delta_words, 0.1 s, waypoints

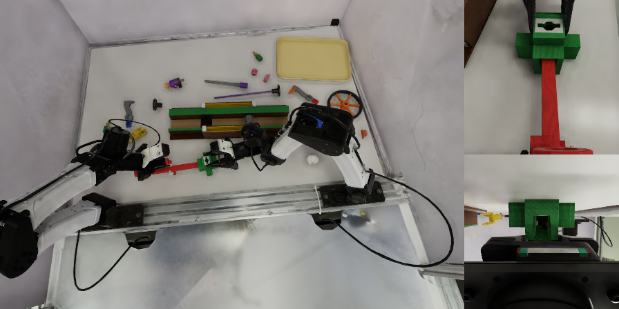R -92 834 298, -95 25 -20, 21 0 -98, 34. L -231 808 275, 73 67 16, 23 -1 -97, 10. Camera 885, -1 93 36, 100 2 0

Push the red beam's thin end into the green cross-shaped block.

R down 1 tipaway 0 close 34 L right 14 up 7 away 14 tipaway 1 close 10
